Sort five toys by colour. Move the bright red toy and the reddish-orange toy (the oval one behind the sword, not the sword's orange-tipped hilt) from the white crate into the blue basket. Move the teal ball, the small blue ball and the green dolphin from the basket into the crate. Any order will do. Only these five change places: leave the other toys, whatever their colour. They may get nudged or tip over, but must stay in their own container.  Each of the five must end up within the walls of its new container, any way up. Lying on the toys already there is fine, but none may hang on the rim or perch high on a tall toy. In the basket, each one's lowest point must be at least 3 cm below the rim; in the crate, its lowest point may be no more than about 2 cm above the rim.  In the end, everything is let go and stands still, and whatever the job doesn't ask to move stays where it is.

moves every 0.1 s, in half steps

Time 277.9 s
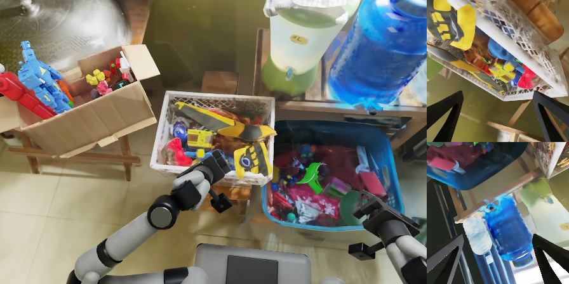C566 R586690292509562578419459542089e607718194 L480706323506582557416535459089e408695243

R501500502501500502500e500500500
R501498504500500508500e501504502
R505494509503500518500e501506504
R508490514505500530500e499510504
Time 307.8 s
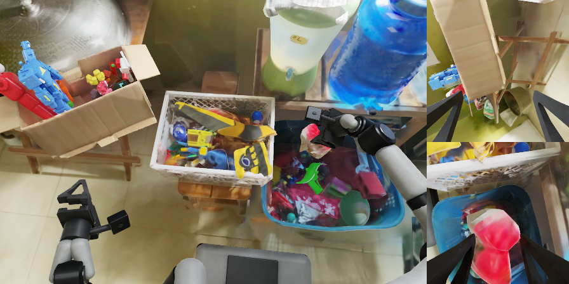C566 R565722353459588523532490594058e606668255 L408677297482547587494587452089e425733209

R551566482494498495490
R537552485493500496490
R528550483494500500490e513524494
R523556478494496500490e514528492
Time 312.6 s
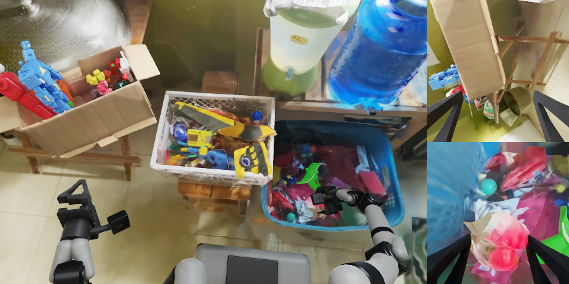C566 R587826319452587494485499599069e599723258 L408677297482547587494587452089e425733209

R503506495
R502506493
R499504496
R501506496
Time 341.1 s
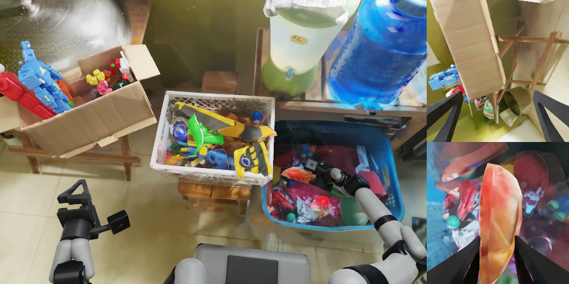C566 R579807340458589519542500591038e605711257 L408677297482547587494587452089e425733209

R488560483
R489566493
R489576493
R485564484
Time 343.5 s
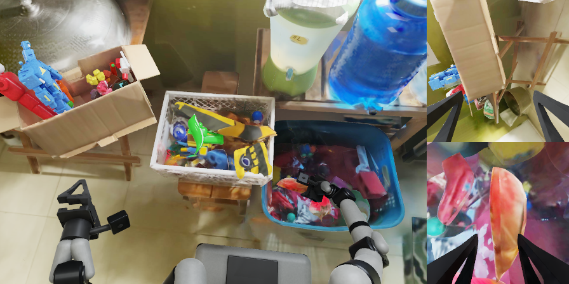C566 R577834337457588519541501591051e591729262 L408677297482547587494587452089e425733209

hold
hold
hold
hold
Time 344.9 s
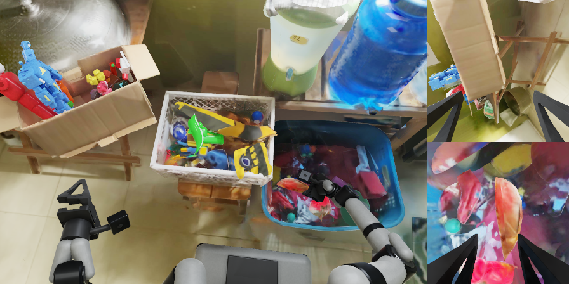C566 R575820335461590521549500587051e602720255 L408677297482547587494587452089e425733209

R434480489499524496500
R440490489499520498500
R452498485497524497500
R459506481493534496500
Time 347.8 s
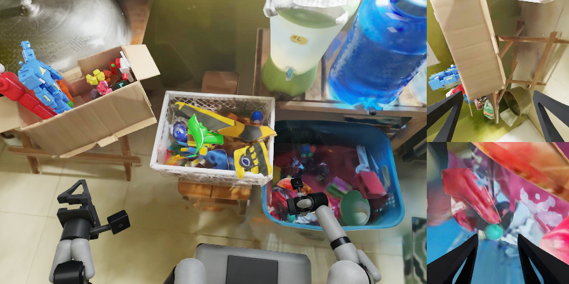C566 R565831318493599515599505514051e588745245 L408677297482547587494587452089e425733209

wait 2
R501506496498502499500
R500510494494504500500
R497522490487512500500
R500532485481518499500e443530513
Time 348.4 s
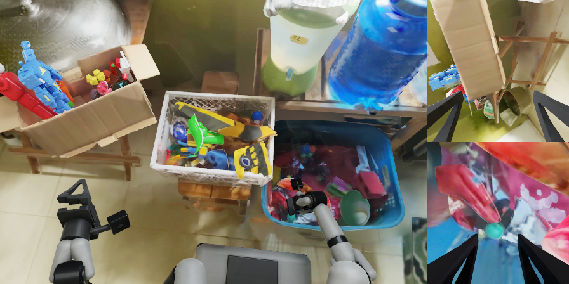C566 R566833318495599510599504509051e584747247 L408677297482547587494587452089e425733209

R492540486477520501500
R477552473472522504500
R485546479475520501500e439506539
R489538491484516501500
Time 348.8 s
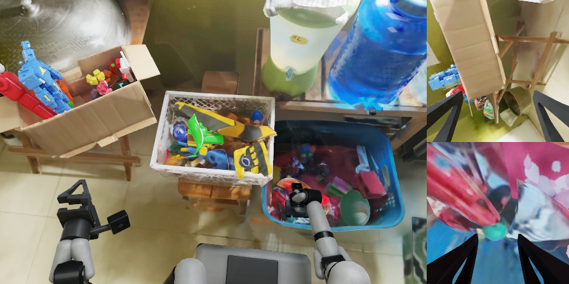C566 R565843312495600492600505494051e573750253 L408677297482547587494587452089e425733209

R484532494490510503500
R493530496496506501500
R502526499
R502524499e482500510
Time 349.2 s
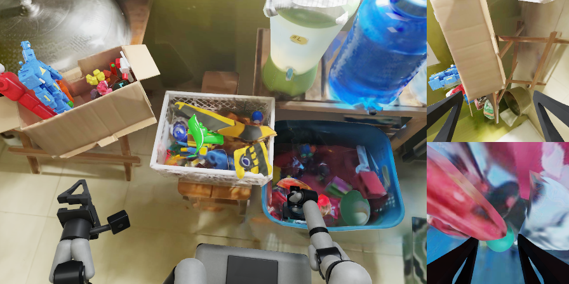C566 R563849311494599489599505491051e569748258 L408677297482547587494587452089e425733209

R500516500e480506502
R499512498
R498510492499500502495
R499504496499502502495
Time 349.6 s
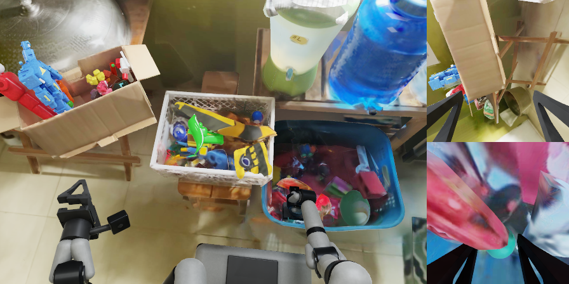C566 R563850310493599489599506491048e567749258 L408677297482547587494587452089e425733209

R502502501500502500490
R502502499500500500490
R502502501502500499490
R501500504502500499490
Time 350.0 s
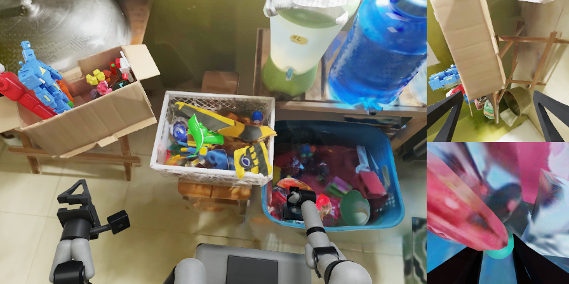C566 R563851310493599489599506490033e567749259 L408677297482547587494587452089e425733209

R501500502500500500490
R502500499500500500490
R502500499500500500490
R500500500500500500495
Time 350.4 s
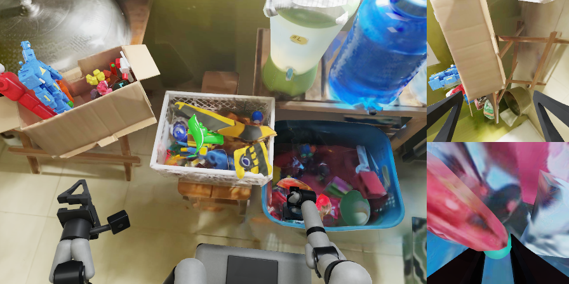C566 R563851310493599489599506490029e567749259 L408677297482547587494587452089e425733209

R500500500500500500495
R501494502500500500495
R501486504500500500505
R503470510502498499500e496518474
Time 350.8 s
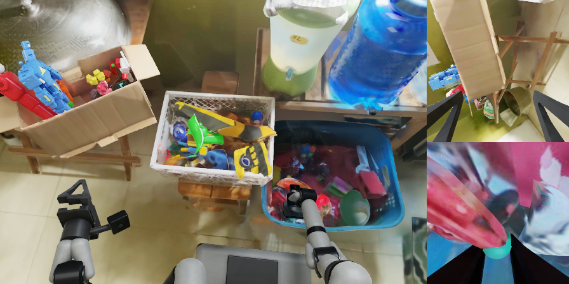C566 R563848313494599490599505491029e568749257 L408677297482547587494587452089e425733209

R502460508504498501500e496524466
R505454509511492501500
R503450511515486502500
R512452513521480502500
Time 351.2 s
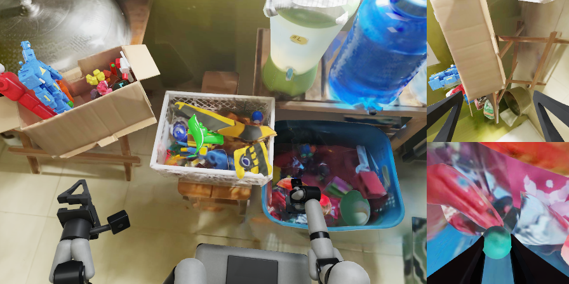C566 R564837317494600501600506499029e571753249 L408677297482547587494587452089e425733209

R510454514526476503500
R512456513528476502500e551502447
R511456515528476502500e552494451
R510460514525478501500
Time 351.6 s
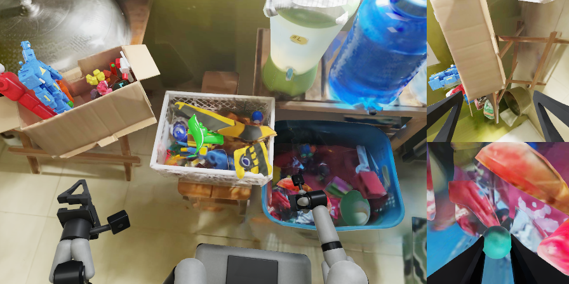C566 R566827322490597520598507517029e580752240 L408677297482547587494587452089e425733209

R510464512523480501500
R508474506517486501500
R504486499509490502500
R499496496
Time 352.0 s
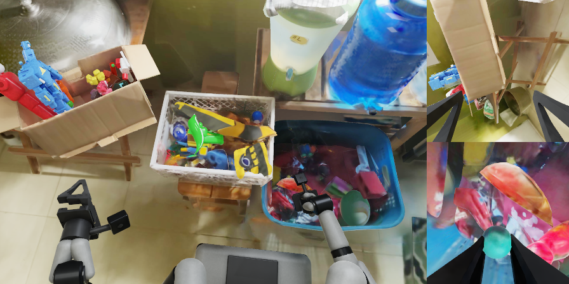C566 R568822325487595530597505526029e587750236 L408677297482547587494587452089e425733209

R497500497
R495500497
R495500497
R495500497
R495500497
R495500497
R496500499
R498500499
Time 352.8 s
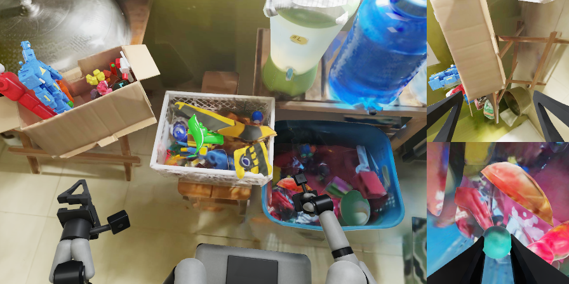C566 R567822324487595530596505526029e588750236 L408677297482547587494587452089e425733209

R498502499
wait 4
R500488506501498498500
R500476513501494498500
R501448531505484494500
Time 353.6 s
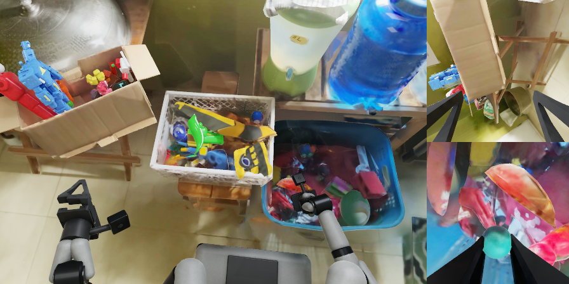C566 R566820325486595529595505530029e589748238 L408677297482547587494587452089e425733209

R508422548505478490500
R512398565509474487500
R513390569510472486500
R515388571512470486500
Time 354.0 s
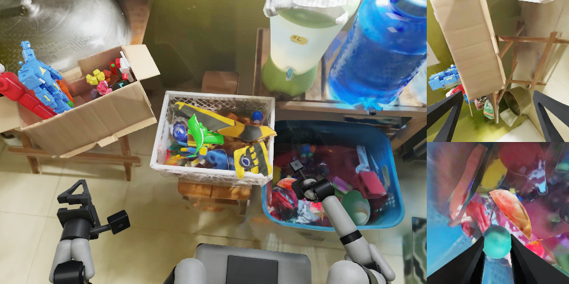C566 R565803336484594531588499548029e596737248 L408677297482547587494587452089e425733209

R519388569510470484500
R517386570510472484500e535394560
R518384574512472486500
R513386571511476488500
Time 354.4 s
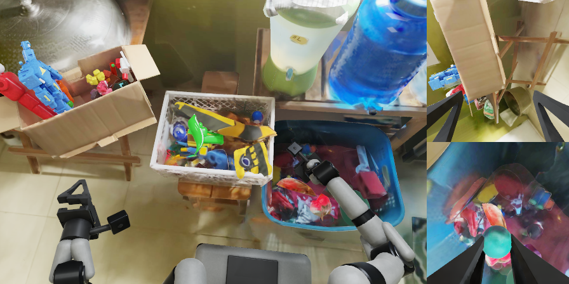C566 R565782348484593532575491565029e602718259 L408677297482547587494587452089e425733209

R506386569511478488500
R491388566512484492500
R477386563513490494500
R467390562511492497500
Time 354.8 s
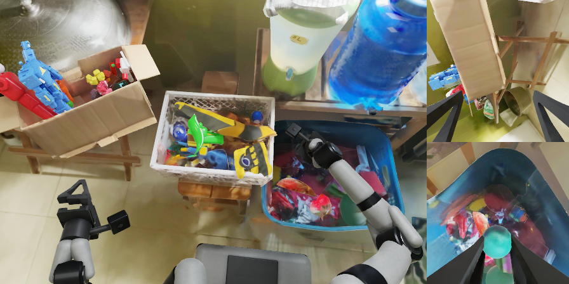C566 R562761360483592537567483572029e600704267 L408677297482547587494587452089e425733209

R463392557510492497500
R466390559509494495500
R465390557509496495500
R458390555510494497500
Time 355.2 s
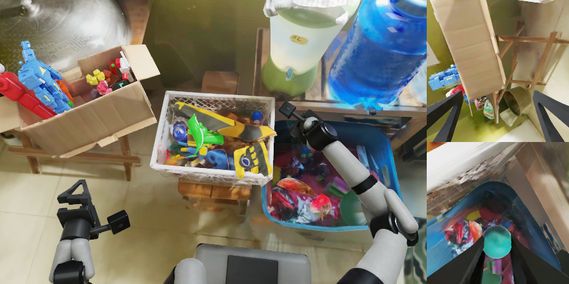C566 R555741370482590540564479574029e594693274 L408677297482547587494587452089e425733209

R455394551510492497500
R440406543508488498500
R423414534506484500500
R417436521504482501500
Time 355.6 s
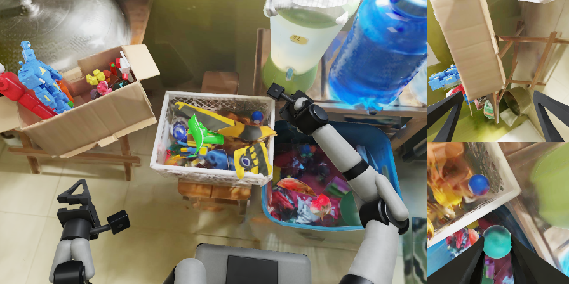C566 R542724377478589541557478579029e585683280 L408677297482547587494587452089e425733209

R425450514504482501500
R433462508504484499500
R458474506504492499500
R450480509502490499500
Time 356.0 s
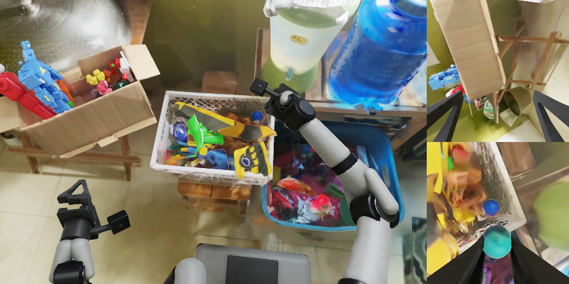C566 R530718378473588540549477584029e578680283 L408677297482547587494587452089e425733209

R441484514500488500500
R439484512502488499500
R443510513502490501500
R455540518500494500500
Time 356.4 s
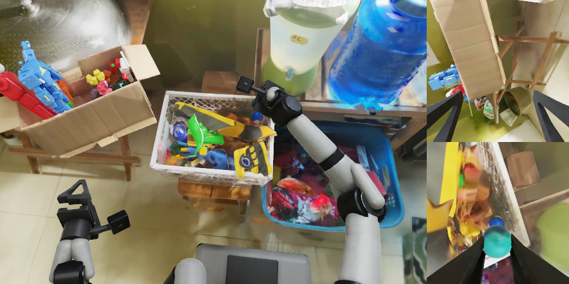C566 R519718381469588537543478587029e571679286 L408677297482547587494587452089e425733209

R468546518498496501500
R474554516
R478558517
R480568517500500500500
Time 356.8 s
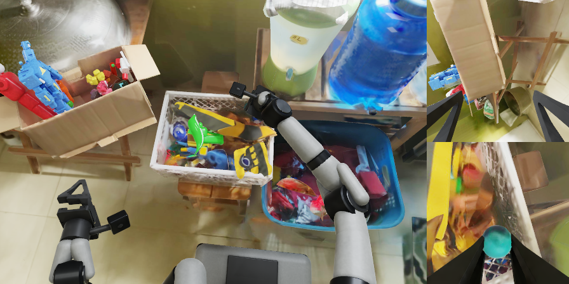C566 R514730384468588536542479589029e566684288 L408677297482547587494587452089e425733209

R487548512
R491538511
R493534512
R493532511
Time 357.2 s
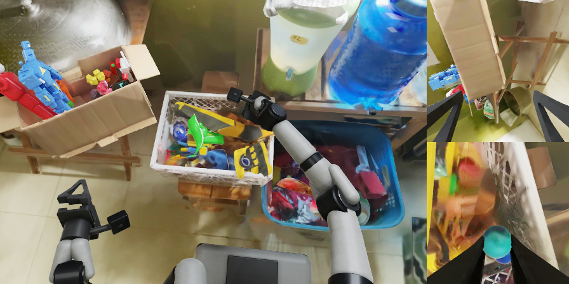C566 R512739385468588535541480589029e562688289 L408677297482547587494587452089e425733209

R496532507
R498524509
R496516507e484500503
R498506507e488496502
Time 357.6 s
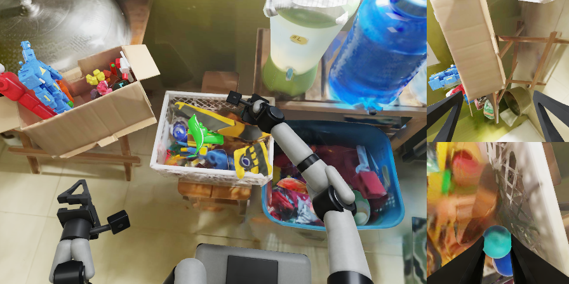C566 R512745386468588535542480589029e561691289 L408677297482547587494587452089e425733209

R499506504
R495504506
R495508506
R495510506
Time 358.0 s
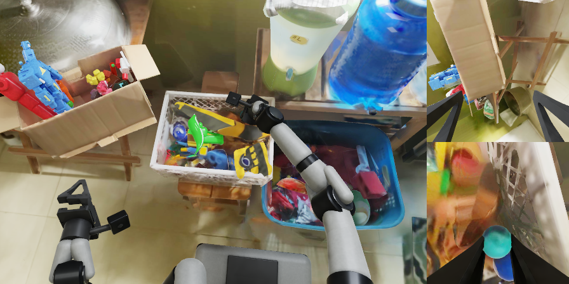C566 R511746386468588535541480589029e560691289 L408677297482547587494587452089e425733209

R500510506
R502504506499502498514
R502498506501502498514
R499496504502500499510
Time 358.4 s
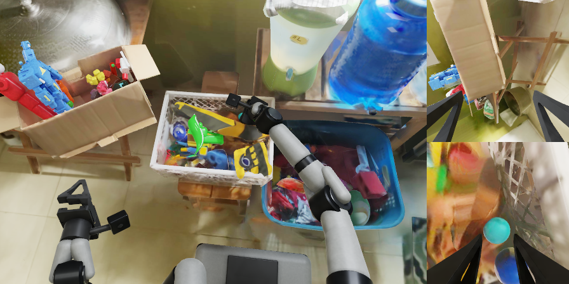C566 R512748386468589534542481589041e559691289 L408677297482547587494587452089e425733209

R499494504
R502494506
R501494504
R498496501
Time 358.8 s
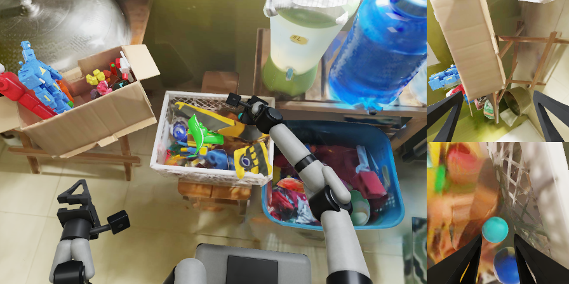C566 R512748386469588534542480589041e559691289 L408677297482547587494587452089e425733209

hold
hold
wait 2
R502490499
R504480499
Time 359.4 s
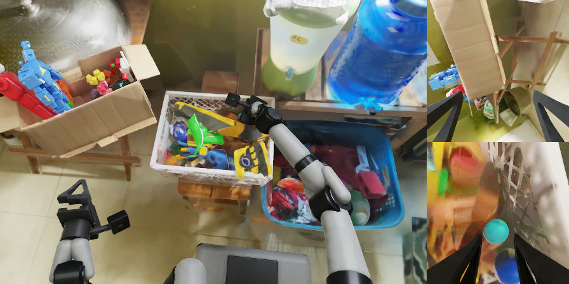C566 R511747386468588535541480589041e559691289 L408677297482547587494587452089e425733209

R508456493
R514438490
R516416485498500501507
R519408480498500501507
